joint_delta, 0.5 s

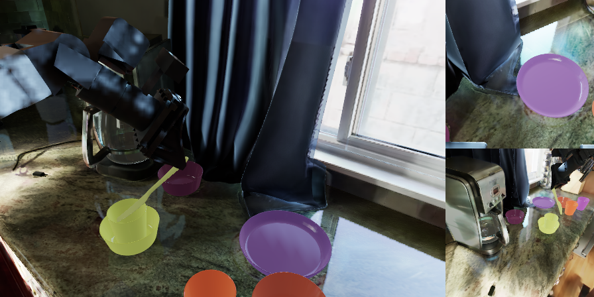R joints 2 124 142 -63 23 22, 524 -30 208, 67 -36 -65, -48 -88 -1, 17. Camera 233 -391 474, 66 58 -47, 66 -75 0

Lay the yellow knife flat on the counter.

R426517484393393471483
